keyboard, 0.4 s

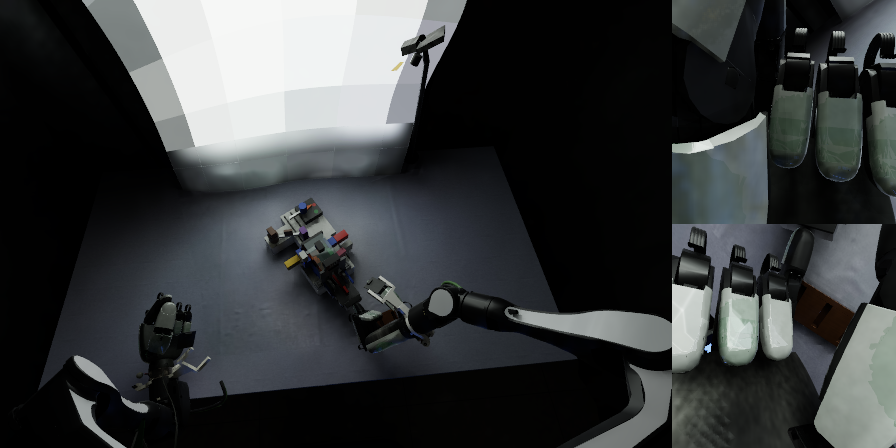R 66 868 243, 1 74 68, 48 -60 64, 48, tips 50 112 67, 57 42 74, 21 75 0, 32 74 -16, 44 72 -32. L -347 759 202, -8 -85 52, -38 51 77, 10, tips 37 -90 65, 38 -58 71, 15 -76 5, 31 -74 -7, 46 -73 -20. Camera 953, 0 89 45, 100 0 0

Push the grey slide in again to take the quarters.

R> a15 f1 w21 k1 z6 index 0 -1 0 L> z6
